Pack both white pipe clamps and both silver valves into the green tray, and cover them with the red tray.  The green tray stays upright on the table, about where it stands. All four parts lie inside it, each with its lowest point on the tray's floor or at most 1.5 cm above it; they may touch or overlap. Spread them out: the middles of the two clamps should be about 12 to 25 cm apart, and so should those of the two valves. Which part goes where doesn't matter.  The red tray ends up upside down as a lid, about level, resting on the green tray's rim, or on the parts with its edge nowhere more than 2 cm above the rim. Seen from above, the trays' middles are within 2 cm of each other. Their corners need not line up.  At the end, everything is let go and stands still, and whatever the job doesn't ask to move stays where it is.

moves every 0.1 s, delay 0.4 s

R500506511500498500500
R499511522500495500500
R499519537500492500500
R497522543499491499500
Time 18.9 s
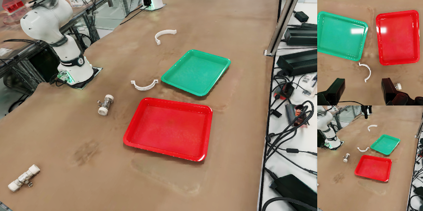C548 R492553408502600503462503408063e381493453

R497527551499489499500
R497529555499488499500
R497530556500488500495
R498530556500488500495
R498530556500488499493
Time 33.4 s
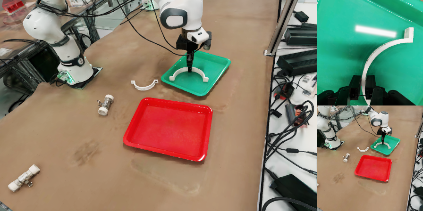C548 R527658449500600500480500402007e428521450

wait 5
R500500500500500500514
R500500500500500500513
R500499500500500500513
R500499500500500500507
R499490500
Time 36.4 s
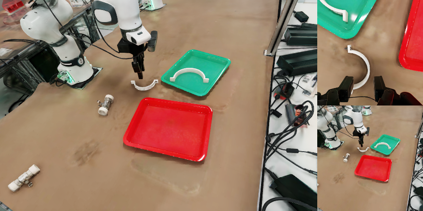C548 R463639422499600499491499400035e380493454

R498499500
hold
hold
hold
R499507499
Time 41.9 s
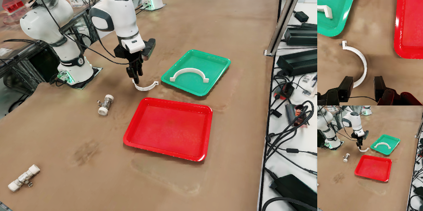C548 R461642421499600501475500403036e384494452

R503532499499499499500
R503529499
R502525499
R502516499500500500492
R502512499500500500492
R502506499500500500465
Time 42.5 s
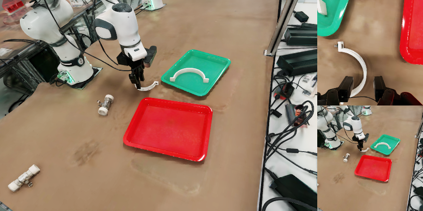C548 R461655421500600500476500403036e391496448

R501503499500500499471
R501501499500500499472
R500501500500501500479
R500501500500501500486
R500501500500500500493
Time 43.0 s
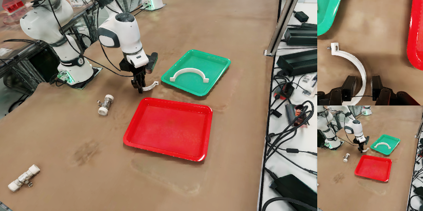C548 R462660421500600500476500403020e397499446

R500501500500500500494
R500501500500500500494
R500491500
R500480500
R500463500
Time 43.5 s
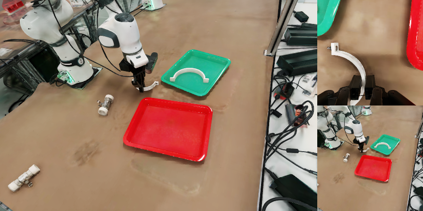C548 R462660421500600500476500403006e395498447

R499455502
R514454508500491501494
R530456512500483501494
R548470517500477501494
R553483517501473501494
R557497518501471501494
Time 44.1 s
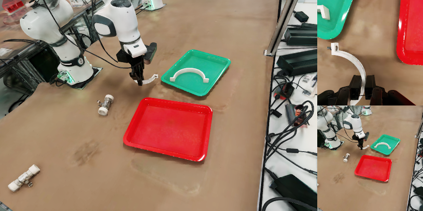C548 R464643421501600500481500402006e387495451

R559499517500470501494
R558498517500471500494
R557498518500471500494
R558499518500471501494
R559499518500471501494
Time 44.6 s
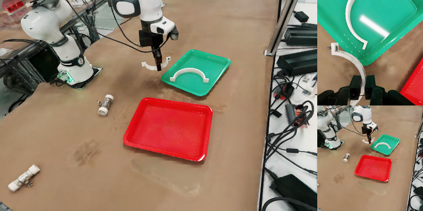C548 R492634431500600500533500405006e396498451

R559499518500470501494
R558498517500471501494
R558498518500471501494
R560498519500471500494
R559502517500471500494
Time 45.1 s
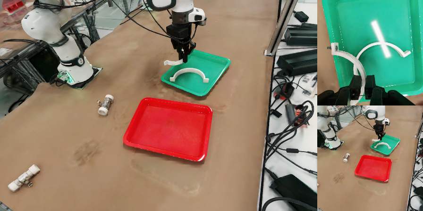C548 R523634442501600500578499438006e416511448

R559505517500471501494
R550520515500476501494
R543532512500480501494
R523539505500490500494
R508536500
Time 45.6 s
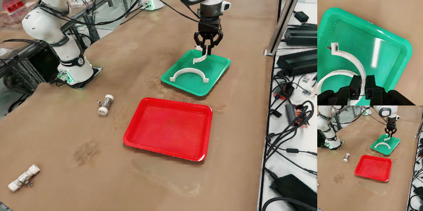C548 R553636452501600500599499489006e435532449

R500523498
R501517500
R501512500
R501509500
R501502499
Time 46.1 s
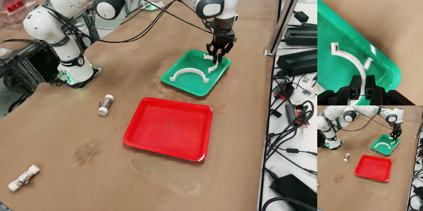C548 R563656455500600500600500506006e446557452

hold
hold
hold
R501499500499500500514
R501499500499500500513
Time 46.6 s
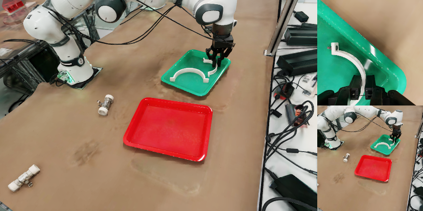C548 R563659455500600500600500506006e447559452

R500499500500500500513
R499498499500500500506
R499488500
R500477502
R497461500
R494454498
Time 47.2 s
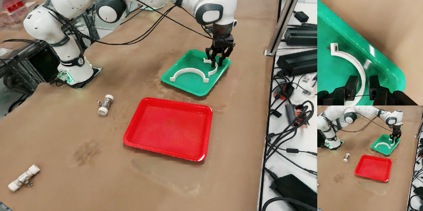C548 R564659454500600500600500506019e446558452

R477458491
R476479491501501501500
R465483485
R455488481500502499500
R438487475500503499500
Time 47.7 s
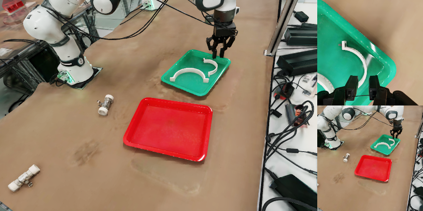C548 R561640454500600499600500506018e442545450

R433496473500503499508
R438503474501503499508
R441503476501503499512
R439499475500502500506
R439498475500502500512
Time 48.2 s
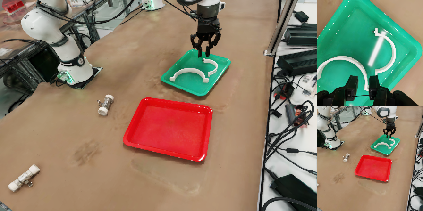C548 R536634441500600499600500502020e425519444

R440500476500502499506
R440500474500502499511
R439500474500503499506
R440499474501503499512
R440500474500502499506
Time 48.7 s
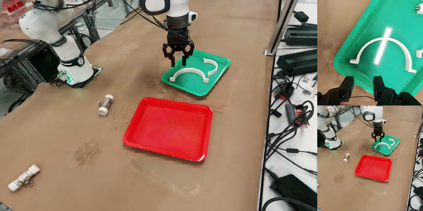C548 R504634427499600499600501497039e404503445

R440500474500502499512
R441500475500503499506
R440500474500503499511
R440500473500502500505
R441500474500502500500
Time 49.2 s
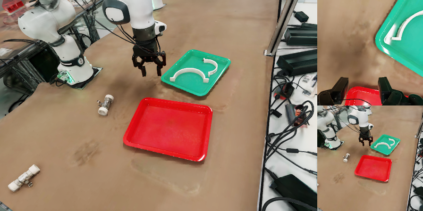C548 R472634412500600499600500491052e385495451

R441499473500502499500
R441499473500502499500
R441500474499502500500
R451507478499502500500
R460513482
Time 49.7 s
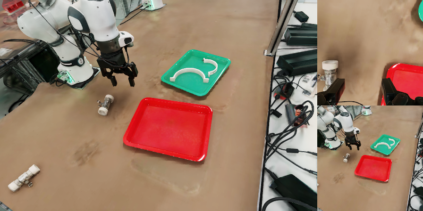C548 R441634397500600500599500486063e371492457

R477519489
R489520494
R499513498
R500504499
R500498499
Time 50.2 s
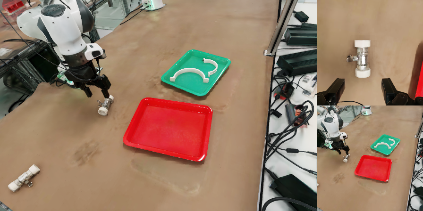C548 R417638386500600500598500483063e364492459

hold
hold
hold
R499507500501501500500
R499515499
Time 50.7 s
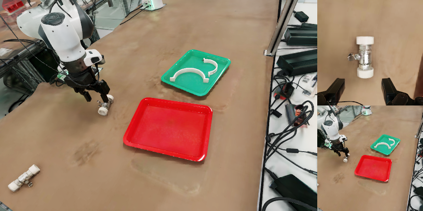C548 R417642386500600499599500483063e368492454

R500527498
R502531498
R502530499
R502526498
R501518498500501500492
R501513499500501500492
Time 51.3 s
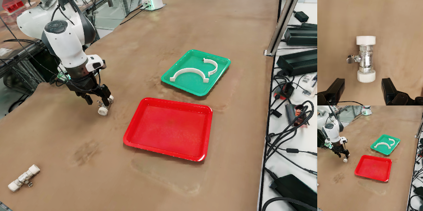C548 R416651386500600500598500482063e373493448

R502506499500500500460
R502503500500500500460
R501501499500500500460
R501501499500500499460
R500501500500500500460
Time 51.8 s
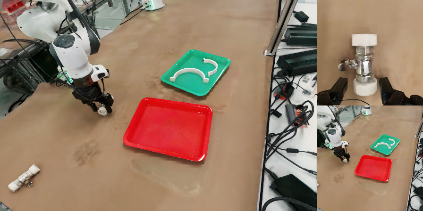C548 R416660386500600501598500482054e380496439

R500501500500500500460
R500501500500500500460
hold
hold
hold
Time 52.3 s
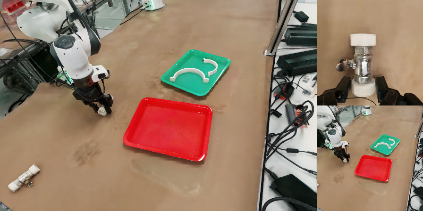C548 R416660385500600500598500482043e381496438

hold
R500491500
R500481500
R501463501
R501453502
R518453508500501500490
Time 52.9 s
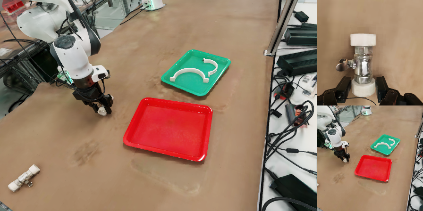C548 R416660385500600501598500482043e378495441

R534457513500502500490
R553473518500503501490
R556483518
R558495518500502500490
R559498518500503500490
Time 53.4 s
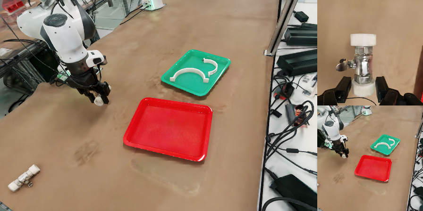C548 R424639388501600500598499481043e369492454

R559498518500503500490
R560498519500503500490
R559498518500503500490
R557498518500503501490
R558498517
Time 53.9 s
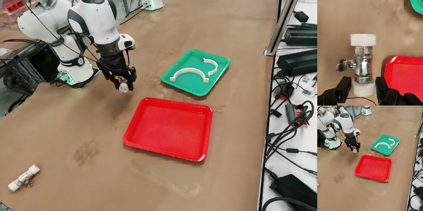C548 R455635399500600500597500477043e378493452

R559497517500503501490
R559497516500503500490
R559497516499502500490
R558500517499503501490
R559503518499503501490
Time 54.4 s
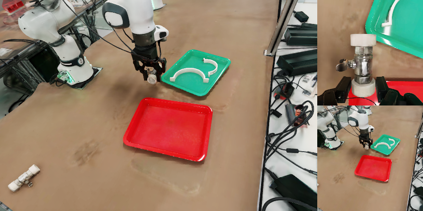C548 R486635410500600500596500472043e395498445

R552516514
R545527510500502500490
R524536504
R511536499
R500526497
